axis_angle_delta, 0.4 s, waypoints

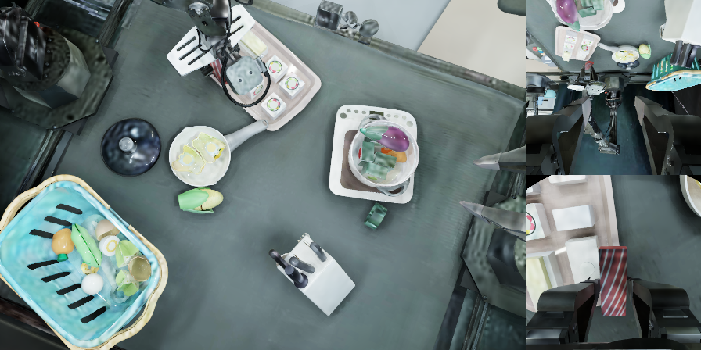R -120 -175 68, 1 -2 -100, 86 -51 2, 25. L -5 241 287, 0 -82 -57, 100 0 -1, 46. Camera 153 38 757, -16 -8 -98, -37 93 -1

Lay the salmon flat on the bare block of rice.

right position: -2.7 1.9 -1.9; rotation: 0.04 0.06 1.00 7.8; gripper: 0.0
left position: -0.1 -0.5 -1.4; rotation: 0.98 -0.22 -0.04 2.8; gripper: 4.6
